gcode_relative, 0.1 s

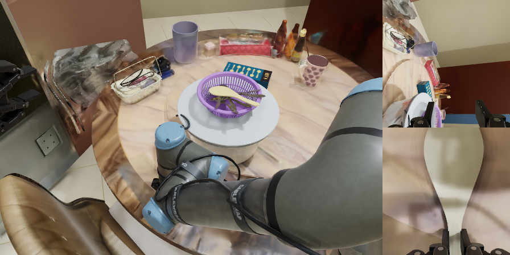R 455 -59 17, 0 -1 -100, -40 -92 1, 15. L 507 202 489, 80 -56 -24, 14 -23 96, 50. Camera -4 -23 854, 66 -13 -74, -19 -98 0

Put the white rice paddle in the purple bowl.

T1 G91 G1 X-0.3 Y0.7 Z3.0 A0.0 B0.0 C0.0 S0.3
T2 G91 G1 X0.0 Y0.0 Z0.0 A0.0 B0.0 C0.0 S50.5
